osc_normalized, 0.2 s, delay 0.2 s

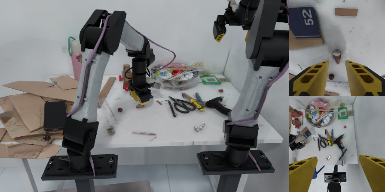R 271 -277 320, 47 0 -88, -2 -100 -1, 94. L 346 50 34, 2 -1 -100, -85 -53 -1, 38. Camera -477 65 509, 88 -4 -48, -4 -100 0

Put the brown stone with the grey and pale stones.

[0.000, 0.000, 0.000, 0.000, 0.000, 0.000, -1.00, 0.001, 0.004, -0.002, -0.005, -0.003, 0.000, 0.18]
